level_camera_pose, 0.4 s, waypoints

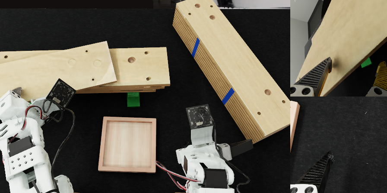R 124 525 138, 1 86 51, 98 -11 18, 110. L -218 460 210, -40 48 78, 55 81 -22, 53. Camera 573, 3 90 43, 100 -3 0
R531631285501586551598489518110 L445615302460548578555581478053

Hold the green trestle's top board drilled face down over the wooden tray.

L446613303460548578554581478044
